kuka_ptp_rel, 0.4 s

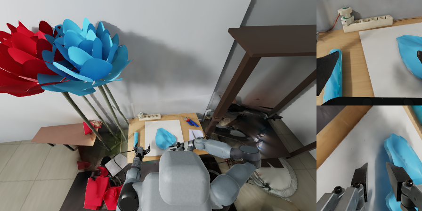R joints 5 38 -79 95 -6 23 -12, 409 -26 33, 10 79 -61, 56 46 69, 27. L joints 102 -74 -33 -129 -13 14 1, 414 218 141, 95 -13 -29, -15 -99 -2, 101. Camera -70 75 1249, 64 1 -77, 1 -100 -1

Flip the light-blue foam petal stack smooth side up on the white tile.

R: PTP_REL {A1 1.57, A2 -4.62, A3 -0.04, A4 2.99, A5 -0.21, A6 1.65, A7 -1.08}
R: GRIP(27.6)
